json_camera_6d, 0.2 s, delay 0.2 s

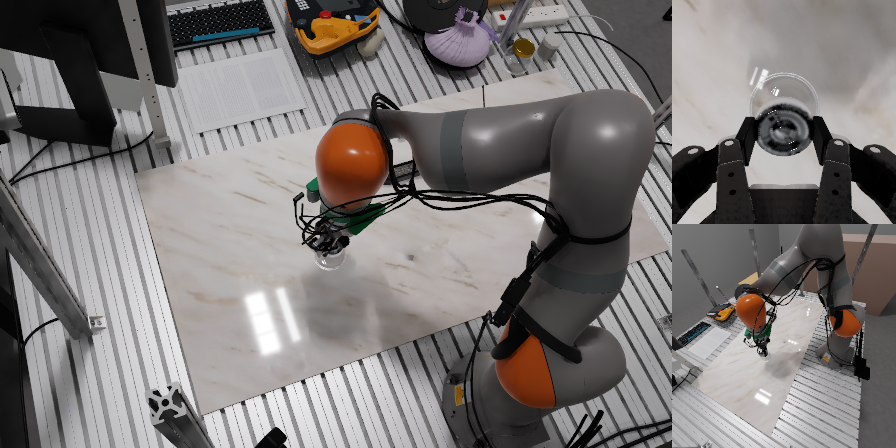R -8 46 1391, -10 43 90, -72 59 -36, 52. Camera 1348, 11 -43 -90
{"arm": {"position": [-0.008, 0.046, 1.391], "rotation": [0.685, 0.685, -0.248, -0.722, 0.589, -0.364], "gripper": 0.052}}

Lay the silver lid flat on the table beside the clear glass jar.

{"arm": {"position": [-0.008, 0.036, 1.373], "rotation": [0.684, 0.688, -0.243, -0.721, 0.587, -0.368], "gripper": 0.012}}
